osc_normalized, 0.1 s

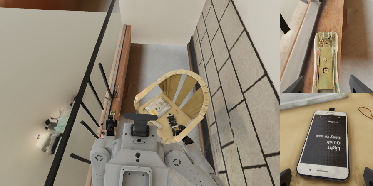R 353 -356 77, 81 37 -47, 41 -91 -1, 89. L 390 305 77, 82 15 -55, 13 -99 -8, 57. Camera -141 -17 1523, 52 3 -86, 7 -100 0

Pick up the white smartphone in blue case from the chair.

[0.007, 0.001, 0.002, 0.000, 0.000, 0.000, -1.00, 0.000, 0.000, 0.000, 0.000, 0.000, 0.000, -0.30]
